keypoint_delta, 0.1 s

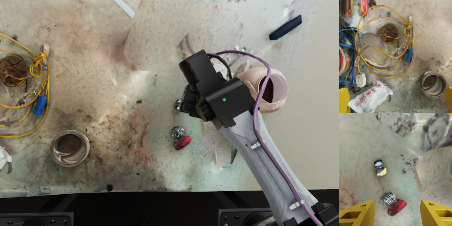R 131 741 36, -2 100 2, 97 2 -25, 41. L -342 552 -16, 2 88 48, 100 -1 -3, 93. Camera 860, 8 100 2, 100 -8 0

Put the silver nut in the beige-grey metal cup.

R467549504500502488511499498 L500500500
